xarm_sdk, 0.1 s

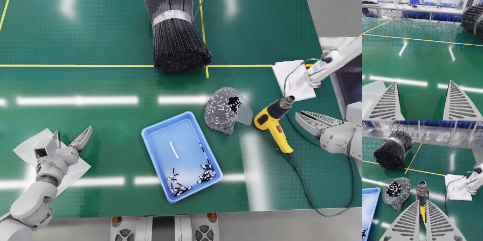R 625 -442 254, 65 17 -74, 25 -97 -1, 13. L 657 342 34, 81 3 -58, 10 -99 8, 119. Camera 423 -32 834, 32 -6 -95, -4 -100 5
right.set_servo_cartesian([625.2, -441.5, 254.3, -179.6, -42.1, 14.2])
right.set_gripper_position(93)
left.set_servo_cartesian([656.8, 342.1, 33.8, 172.1, -54.0, 12.1])
left.set_gripper_position(844)

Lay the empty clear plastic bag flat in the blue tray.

right.set_servo_cartesian([625.4, -441.5, 254.4, -179.6, -42.2, 14.1])
right.set_gripper_position(101)
left.set_servo_cartesian([661.9, 343.8, 33.8, 171.8, -54.6, 12.6])
left.set_gripper_position(850)
